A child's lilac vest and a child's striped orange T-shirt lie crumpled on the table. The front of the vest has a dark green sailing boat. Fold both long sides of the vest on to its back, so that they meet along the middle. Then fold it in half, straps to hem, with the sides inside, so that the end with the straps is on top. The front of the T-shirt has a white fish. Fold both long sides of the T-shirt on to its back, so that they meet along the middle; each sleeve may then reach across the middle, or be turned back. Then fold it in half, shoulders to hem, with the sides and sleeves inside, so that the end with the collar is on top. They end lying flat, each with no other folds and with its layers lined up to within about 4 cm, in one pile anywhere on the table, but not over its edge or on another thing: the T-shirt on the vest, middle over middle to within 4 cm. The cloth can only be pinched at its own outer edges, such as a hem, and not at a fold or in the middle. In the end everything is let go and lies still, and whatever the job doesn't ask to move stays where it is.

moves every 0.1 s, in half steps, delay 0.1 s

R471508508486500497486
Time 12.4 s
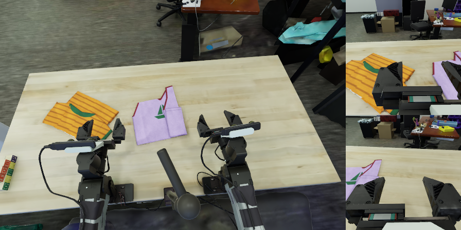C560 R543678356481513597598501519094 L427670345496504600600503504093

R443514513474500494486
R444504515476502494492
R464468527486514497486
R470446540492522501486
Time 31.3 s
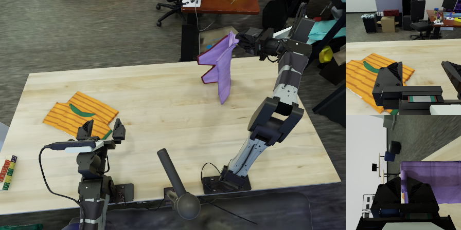C560 R562628412430526567534594498012 L427670345496504600600503504093

R488514519
R491506515
R495506512
R495506512
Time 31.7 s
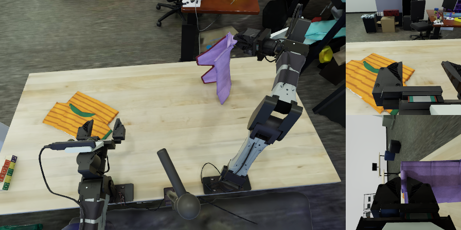C560 R561630414430527566533594497012 L427670345496504600600503504093

R495506512
R495506512
R495506510
R497508508
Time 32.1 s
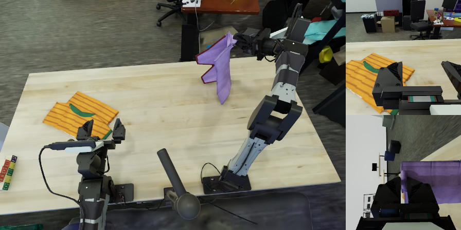C560 R561630414430527566534594497012 L427670345496504600600503504093

R500506504
R502506502
R500504500
R500504498
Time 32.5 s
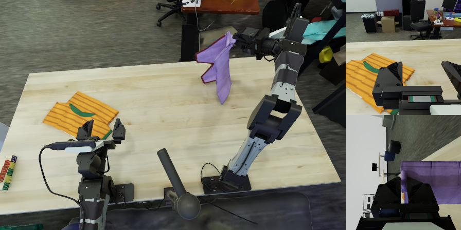C560 R560630415430527566534594498012 L427670345496504600600503504093

R500504498
R500504498
R500504498
R500504498
hold
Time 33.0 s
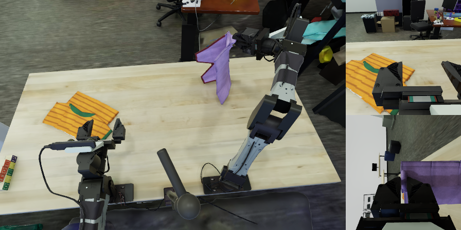C560 R560630415430527566533594497012 L427670345496504600600503504093

hold
hold
hold
hold
R489518483501498494490
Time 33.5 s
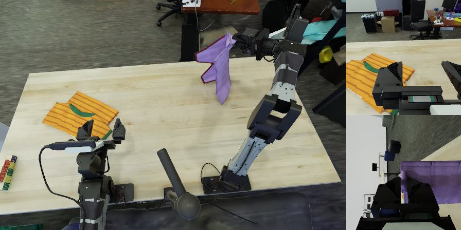C560 R560631415430527566533594497012 L427670345496504600600503504093

R479538466501494488490
R468540447501492484490
R460518434508490481490
R454492424512490483490
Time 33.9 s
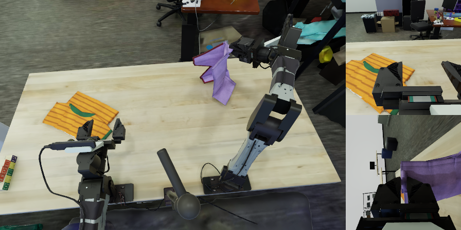C560 R558641411429531563535593493012 L427670345496504600600503504093

R451482417513490487490
R451484419511492493490
R453490422508492495490
R456490430508492497490
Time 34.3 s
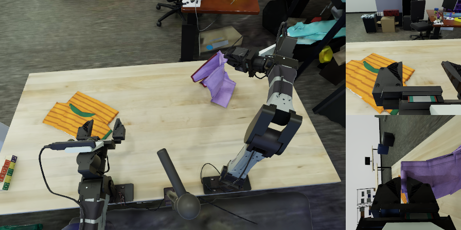C560 R551643399428534561539592496012 L427670345496504600600503504093

R461486440508492497490
R466484449510492497490
R475480466510494497490
R477482468508494497490
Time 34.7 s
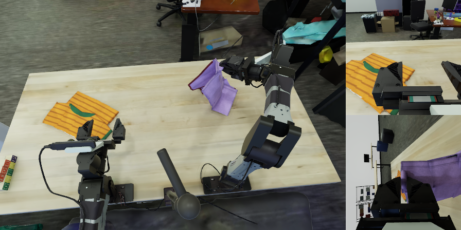C560 R547644391427534559540591497012 L427670345496504600600503504093

R479480470508494499490
R477482470508494499490
R479482470508494499490
R478480472508494499490
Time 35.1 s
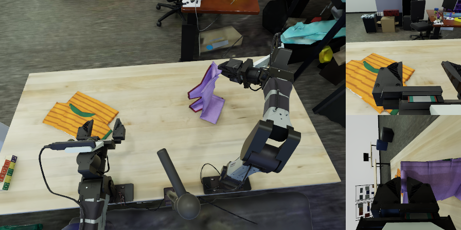C560 R545645388427534559541591497012 L427670345496505600600503504093

R480480472508494499490
R480480472508494499490
R480480474508494501490
R482480478508494501490
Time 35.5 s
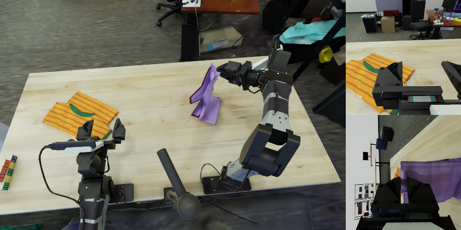C560 R543645385426535558541591498012 L427670345496505600600503504093

R485480483506494501490
R487478487508494501490
R487476487508494501490
R487476487506496501490
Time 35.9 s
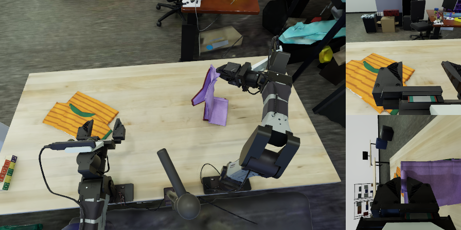C560 R543646385426535558542591499012 L427670345496505600600503504093

R487476487506496501490
R489478489506496501490
R491484491504496502490
R494492495
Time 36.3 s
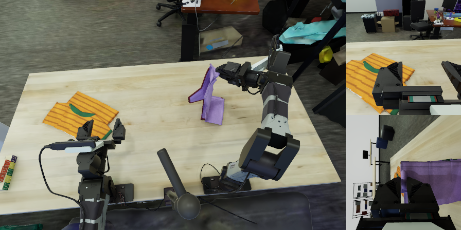C560 R542644384426533558542591502012 L427670345496505600600503504093

R498496498
hold
hold
hold
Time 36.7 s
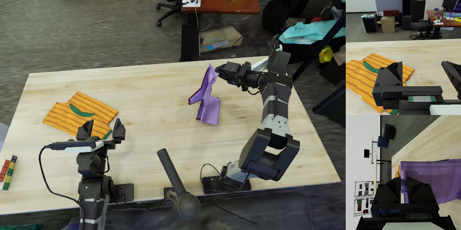C560 R541643383425533557541591502012 L427670345496505600600503504093

hold
R502498502
R502498502
R502498502
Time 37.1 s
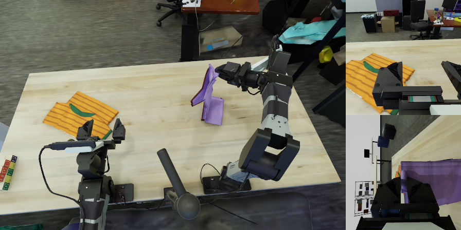C560 R541643383425533557541591502012 L427670345496505600600503504093

R502498502
hold
hold
hold
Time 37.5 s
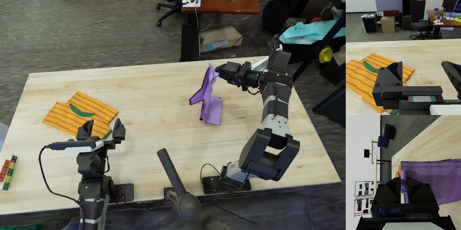C560 R541643383425533557541591502012 L427670345496505600600503504093

hold
hold
hold
hold
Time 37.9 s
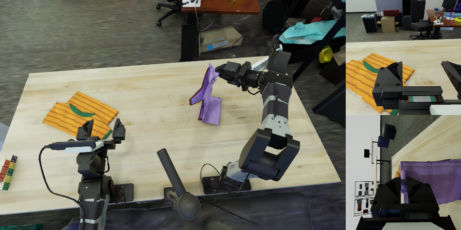C560 R541643383425532557541591502012 L427670345496505600600503504093

hold
hold
hold
hold
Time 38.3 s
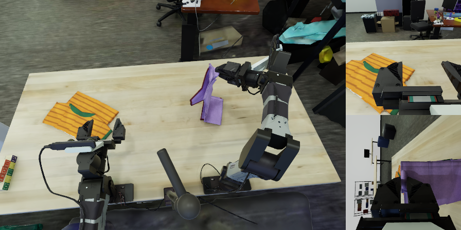C560 R541643383425532557541591502012 L427670345496505600600503504093

hold
hold
hold
hold
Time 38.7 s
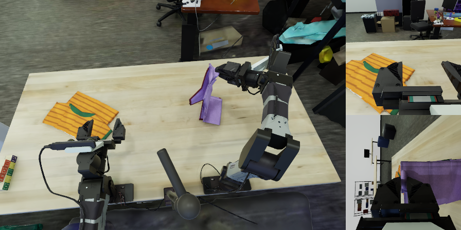C560 R541643383425532557541591502012 L427670345496505600600503504093

hold
hold
hold
hold
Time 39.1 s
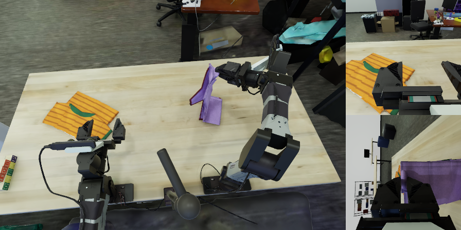C560 R541643383425532557541591502012 L427670345496505600600503504093

hold
hold
hold
hold
hold
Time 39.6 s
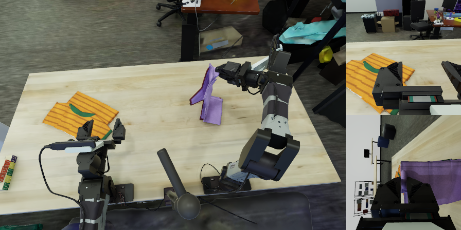C560 R541643383425532557541591502012 L427670345496505600600503504093

hold
hold
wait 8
R472512500500502496490
R446524499501504490490
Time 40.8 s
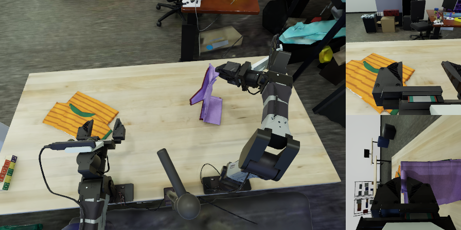C560 R541643383425532557541591503012 L427670345496505600600503504093

R446524497499504490490
R444524497501510488490
R447526505503514486490
R461528505501516488490
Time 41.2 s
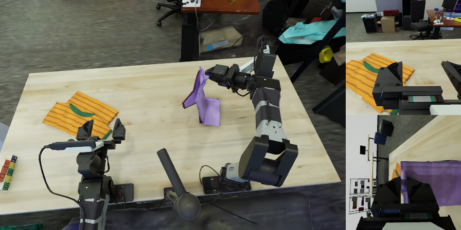C560 R531647382425536556545589504012 L427670345496505600600503504093

R459532509501512492490
R463536513502514496490
R459552510500512498490
R451558506502510498490
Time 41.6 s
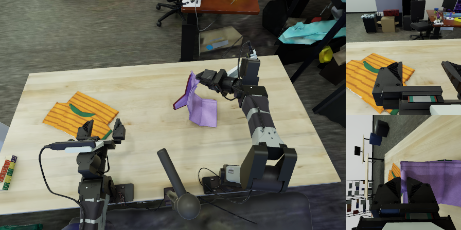C560 R521653381427539556549587503012 L427670345496505600600503504093

R461556511504512498490
R467556513506512499490
R461548515508512499490
R450544518510512501490
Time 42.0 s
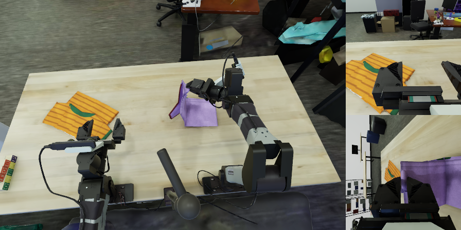C560 R512665379427541555550587501012 L427670345496505600600503504093

R436536519508512501490
R432532518506514501490
R456518520506514501490
R460520521506516497490
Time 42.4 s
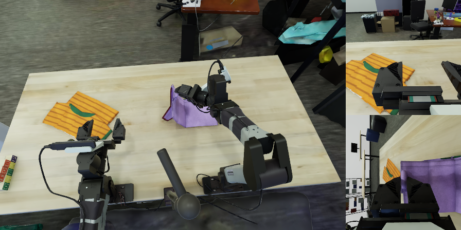C560 R501671379427541554550587503012 L427670345496505600600503504093

R456530520505516492490
R468530517503514492490
R469542513504512480490
R476550518507514470490
